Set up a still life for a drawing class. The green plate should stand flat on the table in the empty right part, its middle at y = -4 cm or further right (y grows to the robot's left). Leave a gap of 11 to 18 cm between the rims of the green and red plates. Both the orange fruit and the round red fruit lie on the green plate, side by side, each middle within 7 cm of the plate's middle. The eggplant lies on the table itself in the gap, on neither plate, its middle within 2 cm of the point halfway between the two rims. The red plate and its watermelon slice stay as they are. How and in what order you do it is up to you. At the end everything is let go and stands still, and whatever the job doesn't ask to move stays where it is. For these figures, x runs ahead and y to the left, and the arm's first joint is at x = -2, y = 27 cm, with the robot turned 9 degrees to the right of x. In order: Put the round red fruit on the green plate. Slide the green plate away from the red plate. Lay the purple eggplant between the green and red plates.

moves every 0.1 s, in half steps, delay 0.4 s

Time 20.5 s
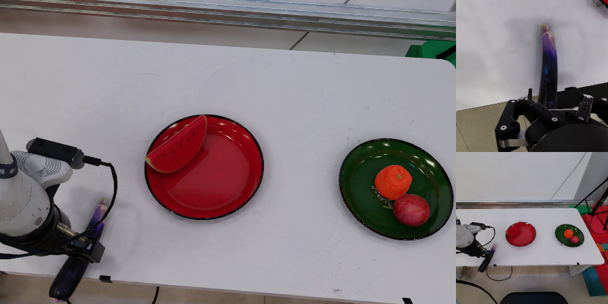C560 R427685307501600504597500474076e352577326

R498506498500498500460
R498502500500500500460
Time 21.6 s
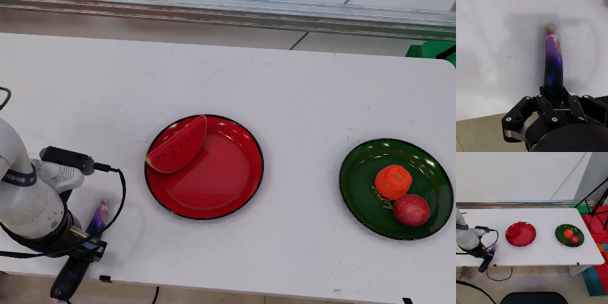C560 R427695309501600504597500475035e354580331

R531414512
R566452523
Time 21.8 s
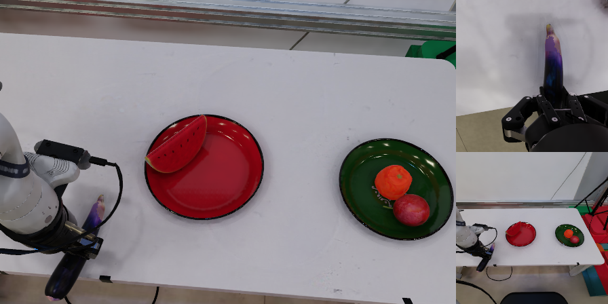C560 R427688309501600503597500475035e353578328

R597480533
R615498542
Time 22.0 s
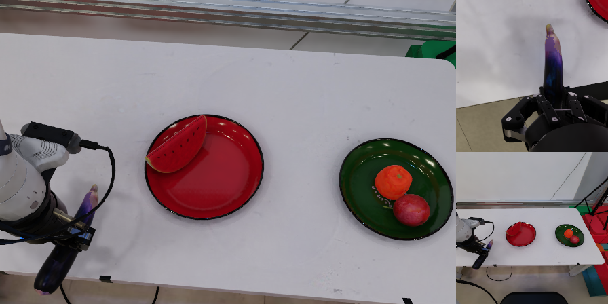C560 R428676309501600503597500475035e351576324

R624502545
R628504545
